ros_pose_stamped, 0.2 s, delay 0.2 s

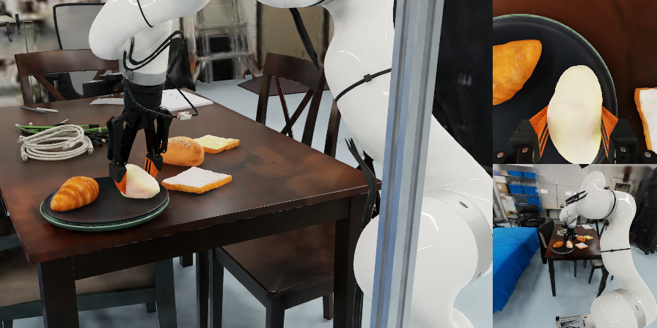R 712 166 44, 23 7 -97, 28 -96 0, 61. Camera -499 533 508, 84 -44 -32, -46 -89 0
pose: {position: {x: 0.7117, y: 0.1662, z: 0.0441}, orientation: {x: -0.983, y: -0.139, z: -0.118, w: 0.017}}
gripper: {position: 0.0609}

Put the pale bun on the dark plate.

pose: {position: {x: 0.7105, y: 0.1680, z: 0.0439}, orientation: {x: -0.983, y: -0.140, z: -0.118, w: 0.018}}
gripper: {position: 0.0270}
